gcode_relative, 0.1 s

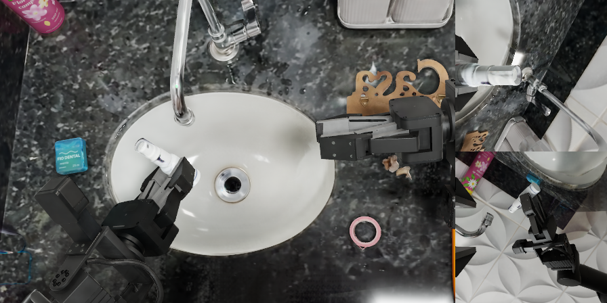R 340 -5 175, -12 99 4, -55 -10 83, 45. L 315 200 90, 82 -30 -49, 1 -84 54, 27. Camera 174 -5 859, 21 17 -96, 4 -99 -16

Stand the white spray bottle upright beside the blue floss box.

T1 G91 G1 X0.0 Y0.0 Z0.0 A0.0 B0.0 C0.0 S45.6
T2 G91 G1 X4.7 Y10.4 Z-0.2 A1.8 B-0.9 C1.2 S15.2
